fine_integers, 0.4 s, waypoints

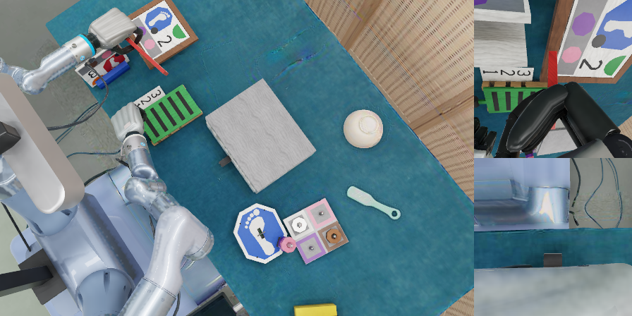R 224 236 64, -21 0 -98, 1 100 0, 42, tips -23 87 123, -41 119 147, -39 76 93, -50 75 74, -64 75 60. L 360 412 142, 25 -35 -90, 96 20 19, 9, tips 9 97 113, 33 104 144, 30 71 85, 43 79 70, 57 75 56. Camera 304 -154 1217, 10 14 -99, 82 -58 0
22385,23640,6447,-130,-29289,-18,4156,-2347,8684,12322,-4138,11894,14679,-3913,7587,9270,-5035,7527,7373,-6412,7500,5954,36018,41246,14198,17439,20679,-1559,938,866,9722,11340,3294,10355,14409,2965,7143,8531,4252,7862,6978,5655,7489,5631

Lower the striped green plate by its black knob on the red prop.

22272,23636,2945,-126,-29287,5,4245,-2354,8675,12336,-4137,11874,14675,-3908,7588,9261,-5035,7527,7373,-6411,7500,5953,36067,41246,14260,17427,20681,-1527,0,895,9693,11428,3292,10336,14400,2964,7143,8530,4252,7863,6977,5654,7489,5631
